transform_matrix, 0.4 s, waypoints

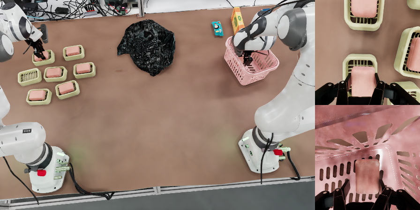R 505 -574 28, 0 -2 -100, 100 5 -1, 69. L 656 640 51, -1 0 -100, -98 -17 1, 54. Camera -288 -18 1116, 45 -2 -90, -8 -100 -2
right matrix: -0.054 0.999 -0.005 0.505 0.998 0.054 -0.019 -0.574 -0.018 -0.006 -1.000 0.028; gripper: 0.069
left matrix: 0.174 -0.985 -0.014 0.656 -0.985 -0.174 0.000 0.640 -0.002 0.014 -1.000 0.051; gripper: 0.054

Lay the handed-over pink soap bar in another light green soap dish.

right matrix: -0.052 0.999 -0.003 0.513 0.999 0.052 -0.001 -0.575 -0.001 -0.003 -1.000 0.020; gripper: 0.068
left matrix: 0.183 -0.983 -0.007 0.663 -0.983 -0.183 -0.003 0.642 0.001 0.007 -1.000 0.043; gripper: 0.013
